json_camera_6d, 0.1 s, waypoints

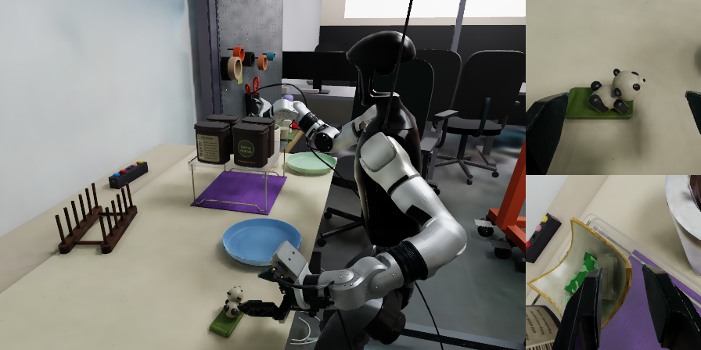R -56 -148 1252, -66 35 67, 75 31 58, 30. L -17 211 659, -85 17 50, 42 -36 83, 85. Camera 506, 0 -92 -38
{"right": {"position": [-0.056, -0.148, 1.252], "rotation": [0.009, -0.884, 0.467, 0.754, 0.313, 0.577], "gripper": 0.030}, "left": {"position": [-0.017, 0.211, 0.659], "rotation": [-0.323, -0.917, -0.233, 0.418, -0.359, 0.835], "gripper": 0.085}}

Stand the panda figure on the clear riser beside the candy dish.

{"right": {"position": [-0.061, -0.154, 1.245], "rotation": [0.010, -0.888, 0.461, 0.740, 0.316, 0.593], "gripper": 0.030}, "left": {"position": [-0.018, 0.211, 0.658], "rotation": [-0.316, -0.918, -0.239, 0.428, -0.363, 0.828], "gripper": 0.085}}
